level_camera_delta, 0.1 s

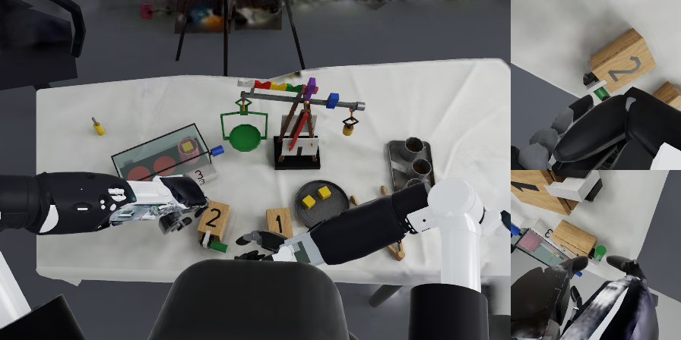R -34 846 279, -66 60 46, -17 48 -86, 25, tips 20 3 148, 13 50 146, 0 30 93, -13 21 91, -33 33 93. L -122 800 326, 23 96 -13, 77 -10 63, 9, tips 17 23 144, 29 56 136, 28 31 78, 40 30 74, 52 32 72. Camera 895, 0 88 48, 100 0 0

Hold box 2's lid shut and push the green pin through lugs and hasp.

R547474505503504497508t500500500i500500500 L464486496500499500524t501492502i500505501m500500500
